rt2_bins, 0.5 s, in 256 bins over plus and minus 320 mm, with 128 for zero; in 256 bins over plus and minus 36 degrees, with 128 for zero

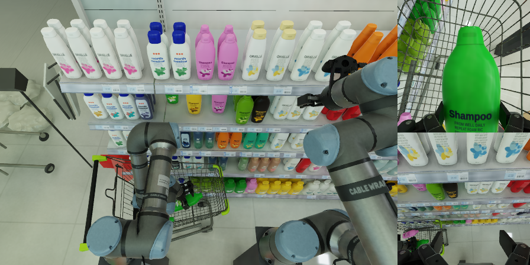R 376 -369 422, 49 -1 -87, -3 -100 0, 88. L 313 95 -452, -6 -28 -96, -94 -32 15, 76. Camera -124 -7 1001, 55 2 -83, 3 -100 -1

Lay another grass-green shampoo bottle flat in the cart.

0 128 128 128 128 128 128 0 127 128 126 127 129 127 148
